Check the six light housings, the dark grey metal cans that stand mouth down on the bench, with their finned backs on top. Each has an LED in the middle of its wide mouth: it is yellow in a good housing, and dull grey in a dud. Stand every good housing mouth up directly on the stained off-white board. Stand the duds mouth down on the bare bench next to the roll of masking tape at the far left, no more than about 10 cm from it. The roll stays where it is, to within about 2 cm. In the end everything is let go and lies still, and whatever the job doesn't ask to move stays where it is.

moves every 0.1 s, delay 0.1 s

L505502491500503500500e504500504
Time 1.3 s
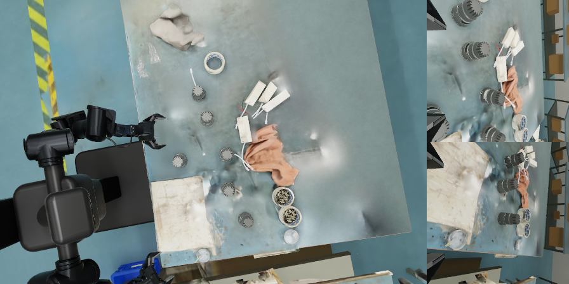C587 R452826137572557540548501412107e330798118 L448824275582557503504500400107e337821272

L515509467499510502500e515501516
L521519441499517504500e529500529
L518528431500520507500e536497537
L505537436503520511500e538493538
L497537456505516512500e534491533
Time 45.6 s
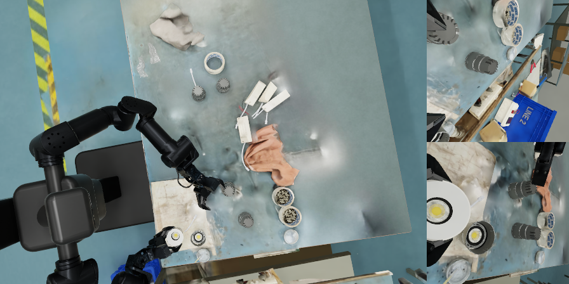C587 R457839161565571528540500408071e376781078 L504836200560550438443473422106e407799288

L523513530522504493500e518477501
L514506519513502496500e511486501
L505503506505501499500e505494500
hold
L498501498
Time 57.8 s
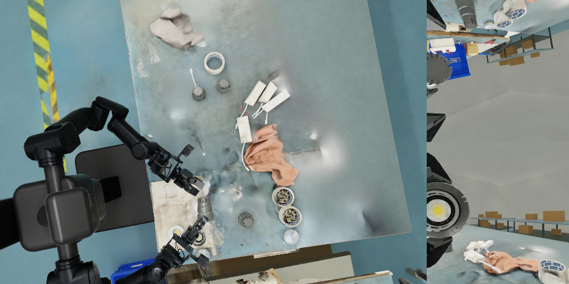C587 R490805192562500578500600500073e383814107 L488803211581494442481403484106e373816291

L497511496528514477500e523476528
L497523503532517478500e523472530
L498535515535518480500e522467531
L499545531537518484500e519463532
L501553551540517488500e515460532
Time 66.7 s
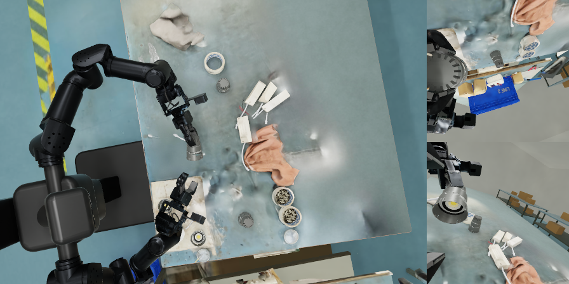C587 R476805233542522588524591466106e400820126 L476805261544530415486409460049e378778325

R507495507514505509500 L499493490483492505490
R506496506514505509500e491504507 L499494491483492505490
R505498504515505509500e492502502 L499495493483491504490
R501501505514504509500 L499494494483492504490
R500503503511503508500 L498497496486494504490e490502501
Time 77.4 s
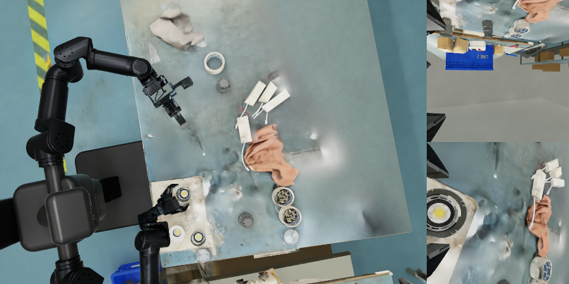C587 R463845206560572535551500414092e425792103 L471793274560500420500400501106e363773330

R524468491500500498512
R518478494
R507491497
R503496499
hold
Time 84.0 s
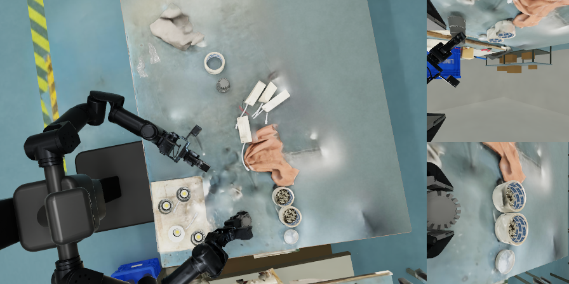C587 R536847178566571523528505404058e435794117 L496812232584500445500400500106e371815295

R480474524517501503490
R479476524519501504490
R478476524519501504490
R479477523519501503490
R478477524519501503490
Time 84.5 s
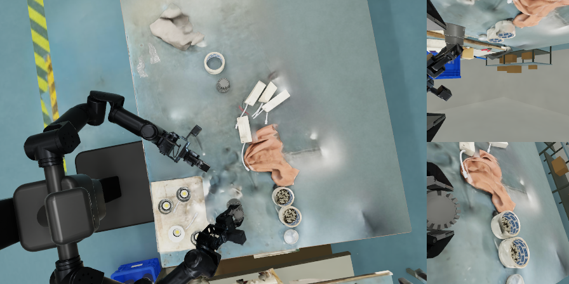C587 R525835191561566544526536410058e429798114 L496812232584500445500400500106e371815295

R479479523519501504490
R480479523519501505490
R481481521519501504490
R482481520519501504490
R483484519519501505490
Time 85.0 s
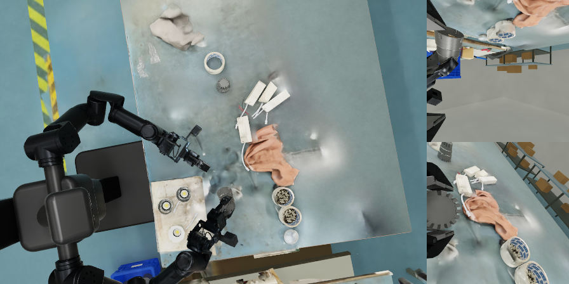C587 R514825202557553563520565427058e421804113 L496812232584500445500400500106e371815295

R485483518520501504490
R486485516520501504490
R487487514519501504490
R489488512519501504490
R490488511520501505490
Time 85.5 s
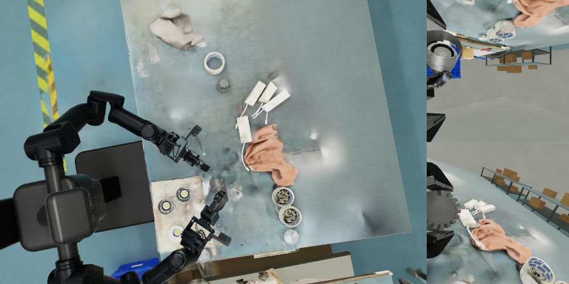C587 R507818210555533577513587453058e413811116 L496812232584500445500400500106e371815295

R492490509520501505490
R493491508519501504490
R496493505519501505490
R496494504519501505490
R499496502516501504490
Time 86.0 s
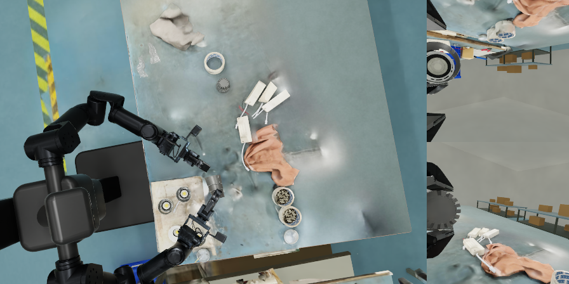C587 R503813214554510584504599485058e406816120 L496812232584500445500400500106e371815295

R499498502513501503490
R500498500507501501490
R500498500
R501496500
R501496500
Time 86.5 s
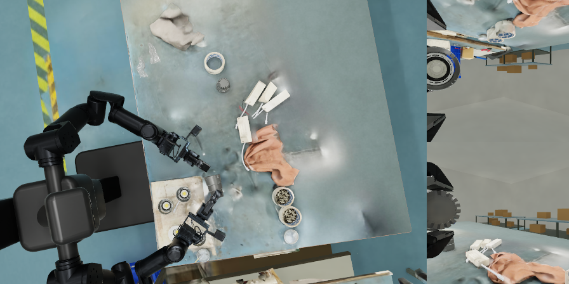C587 R502814215555501584500600499058e403818123 L496812232584500445500400500106e371815295

R501496500
R501496500
R501496500
R501496500
R501496500
R501497500
R501498500
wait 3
L497502521500500501500e494494512
L489499567e480479536
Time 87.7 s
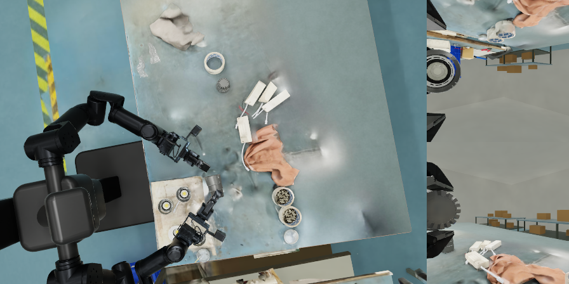C587 R502813215555500584501600500058e403818123 L495812233584500445500400500106e370813297

L483487602e470464553
L485482589e474465545
L492488541e488482521
L497499508
L499501498
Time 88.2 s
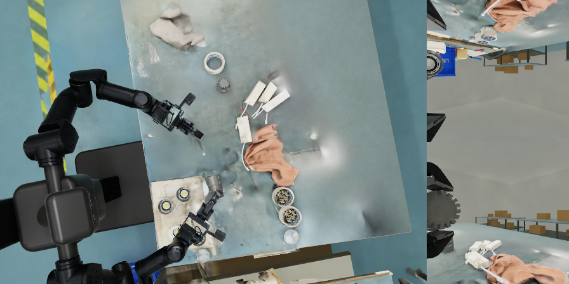C587 R502813215555500584501600500058e403818123 L489807264584501446501400500106e361802312

hold
hold
R495501508498498499490e502500501
R481505528491491497490e508498503
R460512553482483492490e515497506
R442518568474477486490e522494508
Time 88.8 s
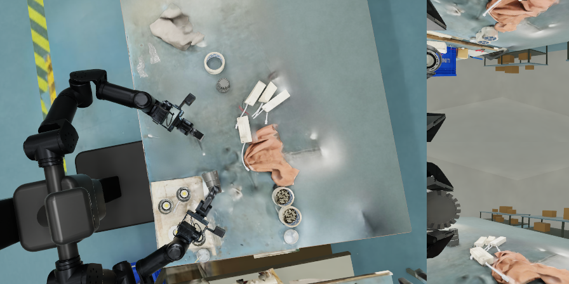C587 R498815222548506587504599490058e405817124 L489807264584501445501400500106e361803312

R431528569467474482490e527492510
R428537559463473477490e530490511
R434543541462474472490e531487511
R447546522461476468490e530486510
R463543506464480467490e528485509
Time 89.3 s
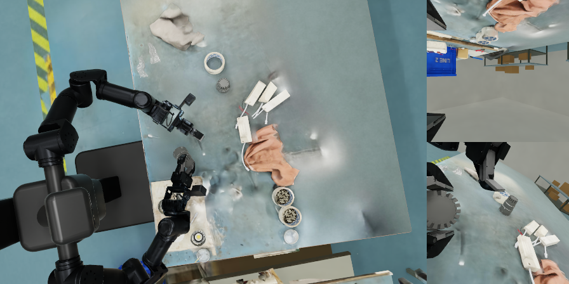C587 R466835248521551583553566446058e418813129 L489807264584501445501400500106e361803312

R479534496469484467490e525485508
R490524490474487470490e521486506
R497515490481491476490e516488504
R501507493489495485490e510492502
R500503496496498494490e504497500
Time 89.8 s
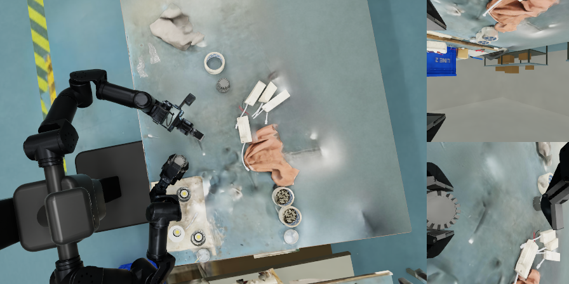C587 R458849245537571561583504445057e428807132 L489807264584501445501400500106e361803312

hold
hold
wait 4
R500505500
R500510500
R499514499
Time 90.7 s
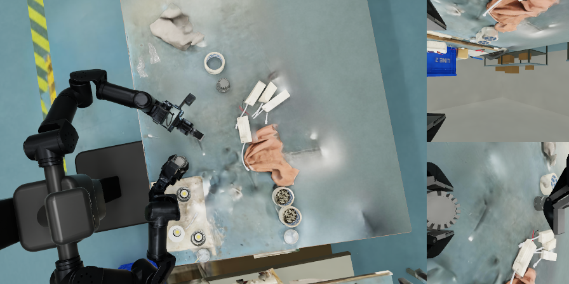C587 R459850245539570560584500446057e428806132 L489807264584501445501400500106e361803312

R499515499
R500509499499500501518
R500504499499500501518
R500503499499500500515
hold
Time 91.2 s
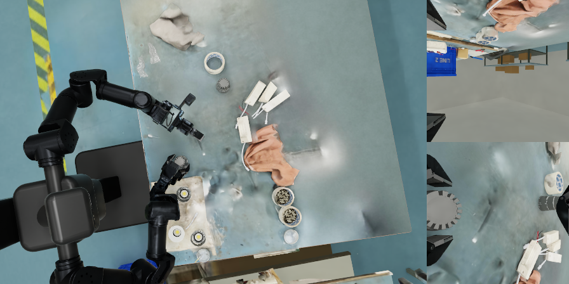C587 R459854244538571560584500446072e428807132 L489807264584501445501400500106e361803312

hold
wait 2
R500489500500500500505
R500476499500500500505
R501461488501500500530
R502457475501500499527
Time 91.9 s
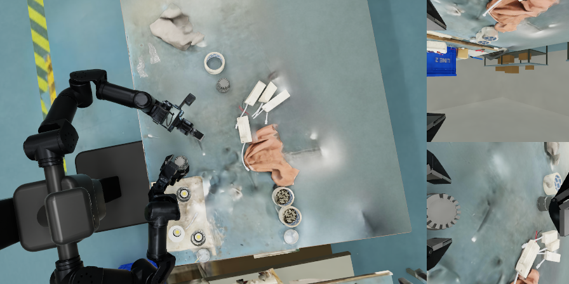C587 R458850244538571559584500446077e428807132 L489807264584501445501400500106e361803312

R504461463500500498521
R502466459500500499506
R502471461
R502474464
R501479469
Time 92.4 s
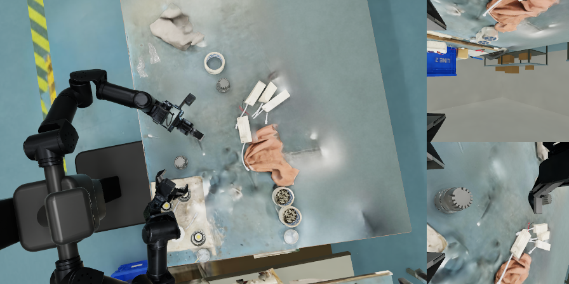C587 R457831227537571560584501446106e429799117 L489807264584501445501400500106e361803312

R502482473
R501486478
R501488482
R500492488
R500495492
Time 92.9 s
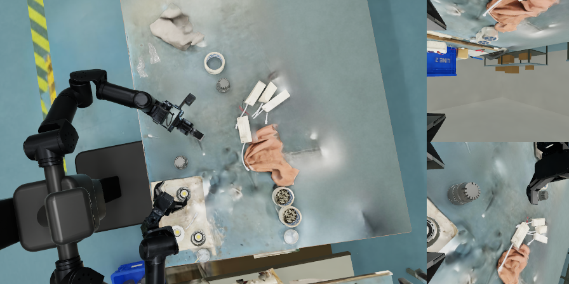C587 R457824216538571560584500446106e428793107 L489807264584501445501400500106e361803312

R500498496
hold
hold
hold
L498502495502502500500e500500500
L492508480508506501500e502498502
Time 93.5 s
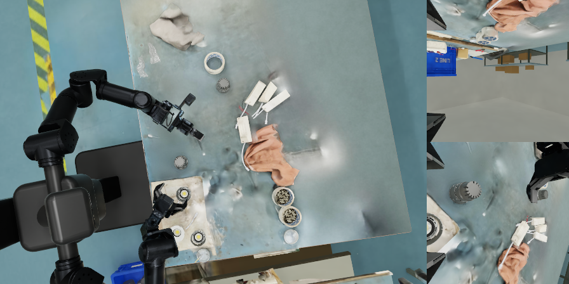C587 R457823214538571559584500446106e428792105 L489807263584501445500400500106e361802313

L484518462517511503500e505496504
L474526447525516503500e507493505
L465533444532519502500e509492506
L459540450537519502500e510490507
L456543462540518500500e510489508
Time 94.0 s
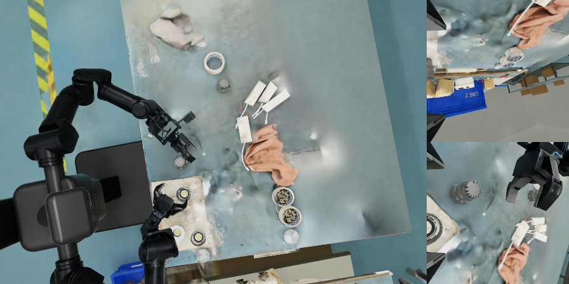C587 R457823214538571560584500446106e428792105 L477821242568531434501409458106e364800314

L457542476542517496500e510488509
L462536490542515493500e509487509
L468528502540512491500e509487508
L476518510536509489500e507488508
L483509514531507489500e506489507
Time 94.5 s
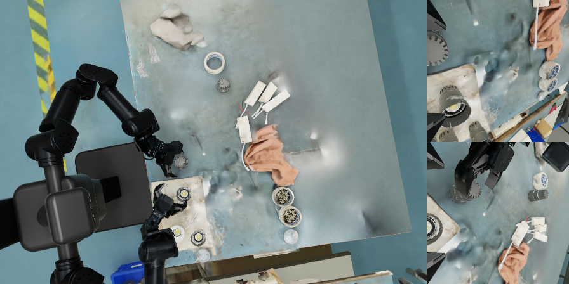C587 R457823214538571560584500446106e428792105 L459841237559569458479463410106e369794318

L488501514526505489500e505491505
L493497511519504491500e503493504
L496497506510502494500e502495503
L499498503504501497500e500497502
hold
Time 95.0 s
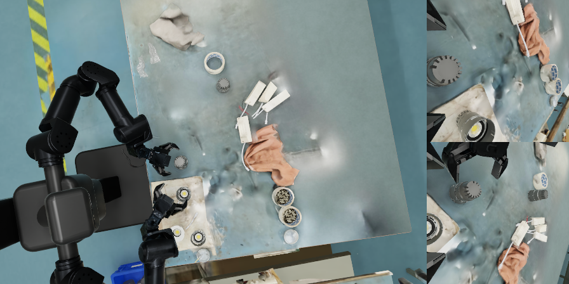C587 R457823214538571559584500446106e428792105 L455842242567571478470499405106e370791320

hold
hold
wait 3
L506506500500499500493
L511512499500499500493
L510519498500500501484
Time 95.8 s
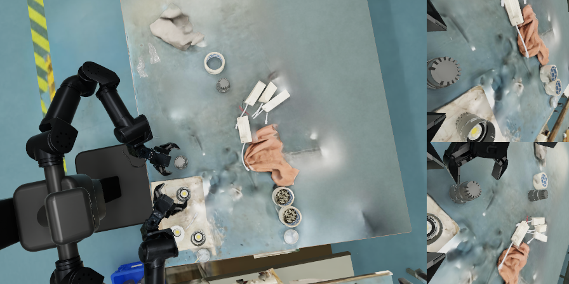C587 R457823214538571560584500446106e428792105 L457843243568571479470500405103e371791320

L507522498500500501488
L504525498499500501482
L501527497499500501487
L498519498500500501460
L497509498499501501460
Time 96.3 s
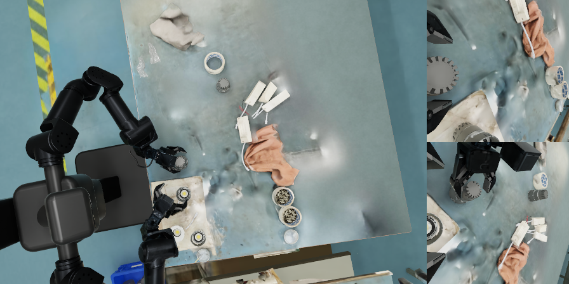C587 R457823214538571560584500446106e428792105 L460853242568570480470501404075e372795317

L498502498499501501467
L498502500500500501480
L498502499500500501480
L498502499500500501480
L498487500
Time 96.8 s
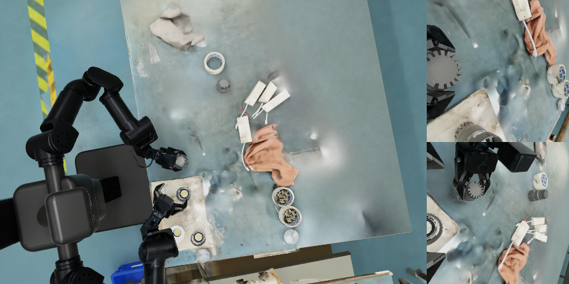C587 R457823214538571560584500446106e428792105 L460853242568571479470500405057e372795317

L498472500
L507459510
L511457520
L510468521
L508479514
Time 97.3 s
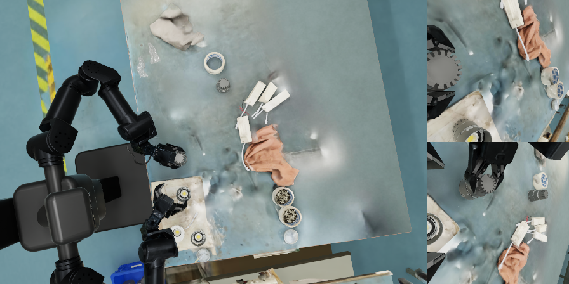C587 R457823214538571560584500446106e428792105 L460840247566572479470500405057e373789321

L503491505
L502496502
L500498499
L500498498
L501498498
L501499499
L501499499
L501499499
L501499499
L501499499
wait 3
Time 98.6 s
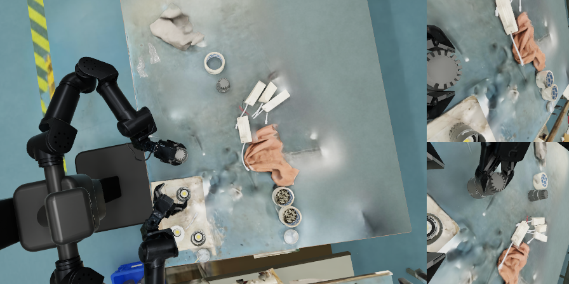C587 R457823214538571560584500446106e428792105 L461837249567571479470500405057e372786323

hold
L505501505500498499490e499501500
L517503521500494499490e498502500
L532507544501488500490e498503499
L543510568501481499490e498504498
L546511587501477499490e496504498
L541514601501475500490e495505498
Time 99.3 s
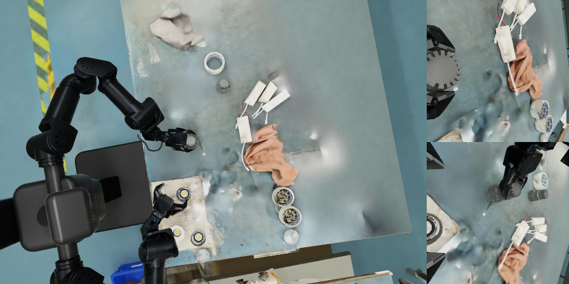C587 R457823214538571560584500446106e428792105 L475839270571570493489501401057e371788322

L532514610500473500490e495506498
L518515612499473500490e493505498
L505516606499475501490e493505498
L496516592499479501490e494504498
L491513570499484501490e496503499
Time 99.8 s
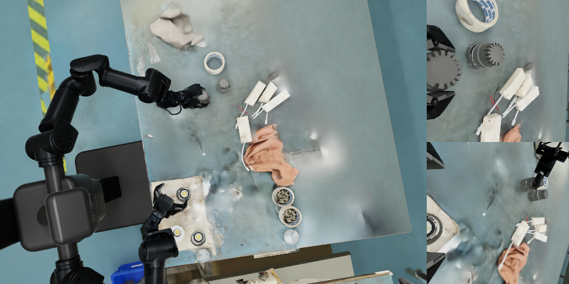C587 R457823214538571560584500446106e428792105 L486846323567570523532501405057e369790321

L492509543499489501490e497502499
L496504516499495500490e499501499
L499501503
hold
hold
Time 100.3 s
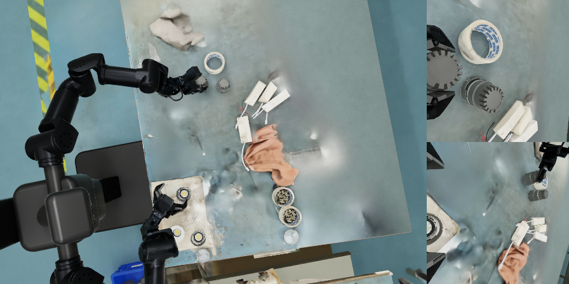C587 R457823214538571560584500446106e428792105 L483850338563571531544500410057e368791321

hold
L500504500
L500509500
L499514499
L498516498
L499510499500501501518
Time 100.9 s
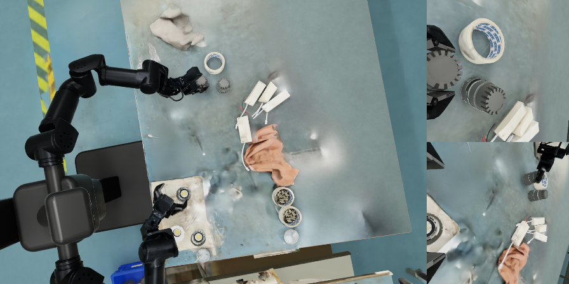C587 R457823214538571560584500446106e428792105 L483852338564570531544499410057e368792320

L499505499500501501518
L498504499500500501515
L499503499
L499502499
L498502500
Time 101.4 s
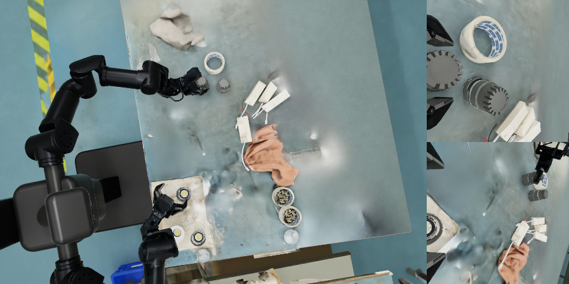C587 R457823214538571560584500446106e428792105 L484854338564570531544499410074e368792320

L498502500
L498490500501500501505
L498477500501500501505
L500460501500500500531
L501451501500500500528
L501454502501500499520
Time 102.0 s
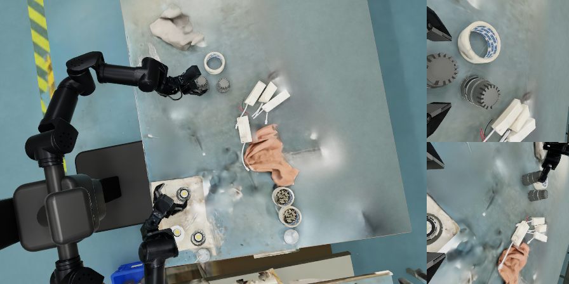C587 R457823214538571560584500446106e428792105 L483843337563572530544499410094e368789322

L501463502501500499505
L500478501
L500485501
L499494500
L499498500
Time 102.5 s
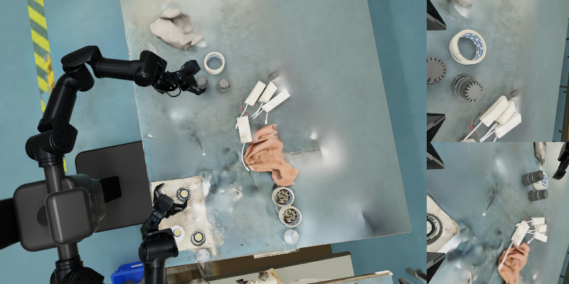C587 R457823214538571560584500446106e428792105 L483829337564571530544499410106e368784325

hold
hold
hold
hold
hold
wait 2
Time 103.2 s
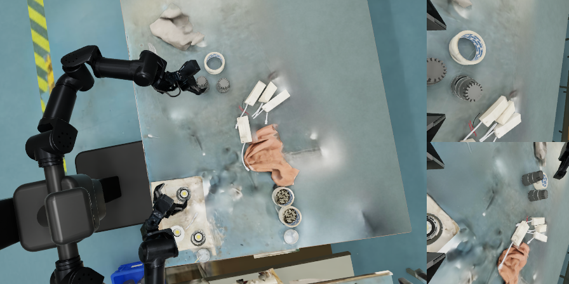C587 R457823214538571560584500446106e428792105 L483829337564571531544499410106e368784325

hold
hold
hold
hold
hold
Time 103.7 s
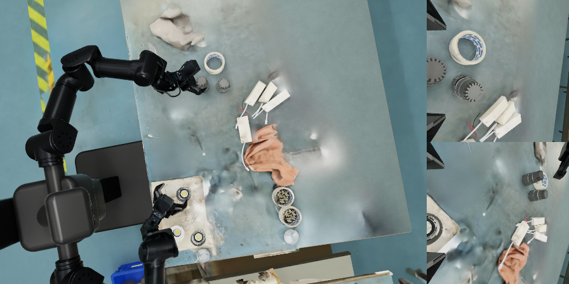C587 R457823214538571560584500446106e428792105 L483829337564571531544499410106e368784325

hold
hold
hold
hold
hold
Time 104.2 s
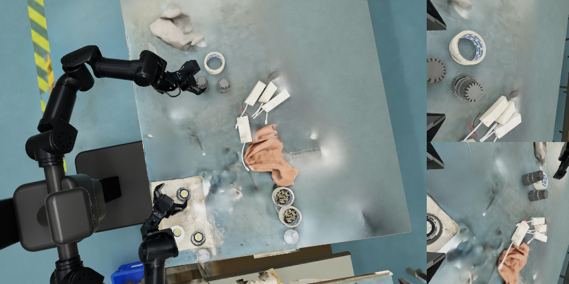C587 R457823214538571560584500446106e428792105 L483829337564571531544499410106e368784325

done
